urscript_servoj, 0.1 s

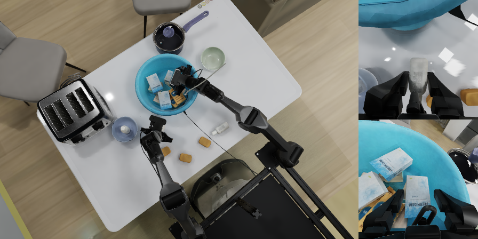R joints 19 151 -148 -3 43 -12, 639 -93 88, 67 19 -72, 48 -85 22, 67. L joints -13 133 -107 -12 61 46, 469 140 56, 16 -23 -96, -85 -52 -2, 36. Camera 299 137 1258, 13 -10 -99, -61 -80 0
servoj([0.3259, 2.6406, -2.5840, -0.0552, 0.7527, -0.2038]) # right
rq_move(59) # right
servoj([-0.2245, 2.3206, -1.8668, -0.2109, 1.0582, 0.8052]) # left
rq_move(150) # left

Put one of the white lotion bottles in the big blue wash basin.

servoj([0.3285, 2.6185, -2.5627, -0.0772, 0.7032, -0.2047]) # right
servoj([-0.2287, 2.3031, -1.8813, -0.2103, 1.0897, 0.7763]) # left
rq_move(160) # left
